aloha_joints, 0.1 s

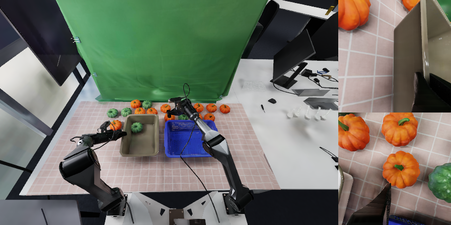R joints 30 140 -140 -4 68 15, 515 -14 101, 39 16 -91, 28 -96 -5, 97. L joints 32 101 -52 -67 58 62, 361 325 89, 53 -58 -62, 4 -72 69, 11. Camera -68 57 852, 62 -3 -78, -1 -100 3
[0.565, 1.761, -0.900, -1.171, 1.018, 1.081, 0.11, 0.515, 2.450, -2.440, -0.063, 1.189, 0.263, 0.97]

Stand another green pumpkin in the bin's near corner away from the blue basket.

[0.565, 1.761, -0.900, -1.171, 1.018, 1.081, 0.05, 0.470, 2.448, -2.434, -0.059, 1.217, 0.252, 0.98]
